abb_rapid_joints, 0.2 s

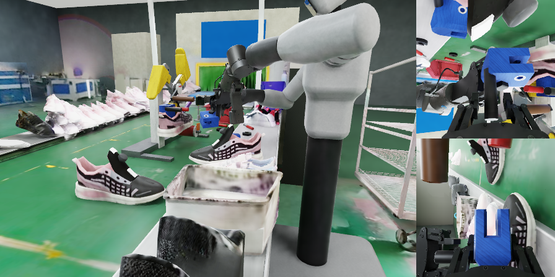R joints 36 23 -49 -90 125 41 -21, 427 122 141, 15 94 -30, 13 -32 -94, 44. L joints -114 85 123 -123 104 -29 22, 389 156 188, 40 -68 -62, 84 53 -5, 33. Camera 146 1144 328, 27 -93 -25, -96 -28 1
T_ROB_R: MoveAbsJ [35.8,23.4,-48.6,-90.4,125.3,41.2,-21.1], vmax, fine, tool0;
T_ROB_R: g_MoveTo 44.0;
T_ROB_L: MoveAbsJ [-114.4,84.7,122.6,-123.3,104.5,-29.0,22.0], vmax, fine, tool0;
T_ROB_L: g_MoveTo 33.3;

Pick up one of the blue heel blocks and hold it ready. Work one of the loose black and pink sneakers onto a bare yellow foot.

T_ROB_R: g_MoveTo 0.0;
T_ROB_L: MoveAbsJ [-113.0,81.9,123.4,-122.5,103.3,-27.5,20.0], vmax, fine, tool0;
T_ROB_L: g_MoveTo 29.2;
